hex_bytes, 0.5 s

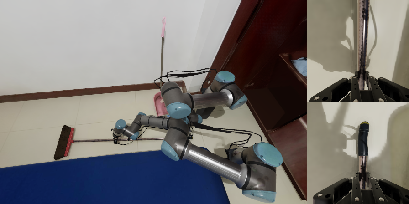R 218 1241 411, -2 100 -9, 4 -9 -100, 21. L -346 1232 392, -35 93 -9, 4 -9 -100, 21. Camera 1266, 0 84 54, 100 0 0

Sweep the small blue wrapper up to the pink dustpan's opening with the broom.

7F48057FA7FB7EF8005127F17F87F6800800800512
